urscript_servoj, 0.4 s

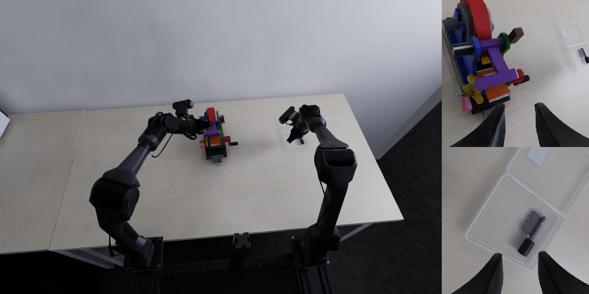R joints -1 120 -91 -9 50 -38, 473 -332 97, 28 -13 -95, 64 -71 28, 29. L joints -19 97 -79 -30 42 2, 402 84 244, 46 -50 -73, -22 -87 45, 26. Camera -173 20 1005, 54 0 -84, -2 -100 -1
servoj([-0.0097, 2.1012, -1.5850, -0.1613, 0.8775, -0.6663]) # right
rq_move(181) # right
servoj([-0.3354, 1.6956, -1.3772, -0.5161, 0.7394, 0.0406]) # left
rq_move(189) # left

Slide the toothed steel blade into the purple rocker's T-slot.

servoj([-0.2363, 2.1735, -1.6242, 0.2011, 0.9154, -0.4603]) # right
servoj([-0.3375, 1.6883, -1.3766, -0.5119, 0.7405, 0.0433]) # left
rq_move(191) # left
